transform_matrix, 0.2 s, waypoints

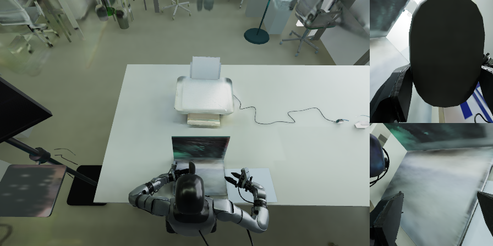R 201 -230 103, 53 76 -38, 46 -63 -62, 76. L 208 4 124, 22 -96 16, -64 -2 77, 64. Camera -92 21 1204, 51 2 -86, 3 -100 -1
right matrix: 0.711 0.462 0.529 0.201 -0.152 -0.634 0.758 -0.230 0.686 -0.620 -0.380 0.103; gripper: 0.076
left matrix: 0.740 -0.637 0.216 0.208 0.267 -0.016 -0.963 0.004 0.617 0.771 0.158 0.124; gripper: 0.064

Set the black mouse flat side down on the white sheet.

right matrix: 0.685 0.507 0.523 0.207 -0.176 -0.581 0.794 -0.214 0.707 -0.637 -0.309 0.110
left matrix: 0.740 -0.639 0.209 0.208 0.263 -0.011 -0.965 0.004 0.619 0.769 0.160 0.124; gripper: 0.023
